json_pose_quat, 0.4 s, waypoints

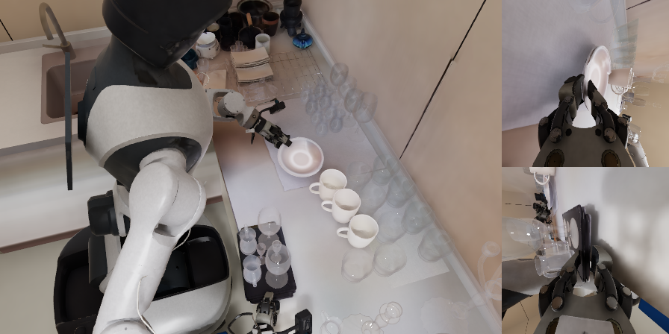R 189 -376 21, 42 79 -45, -4 -48 -87, 19. L 412 125 36, 72 -48 -50, 21 -53 82, 5. Camera 54 -662 1083, 16 56 -81, 96 -27 0
{"right": {"position": [0.189, -0.376, 0.021], "rotation": [0.493, -0.843, 0.126, -0.173], "gripper": 0.019}, "left": {"position": [0.412, 0.125, 0.036], "rotation": [0.396, 0.820, 0.278, 0.305], "gripper": 0.005}}

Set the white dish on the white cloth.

{"right": {"position": [0.189, -0.375, 0.021], "rotation": [0.493, -0.843, 0.127, -0.172], "gripper": 0.000}, "left": {"position": [0.415, 0.127, 0.025], "rotation": [0.394, 0.820, 0.280, 0.306], "gripper": 0.000}}
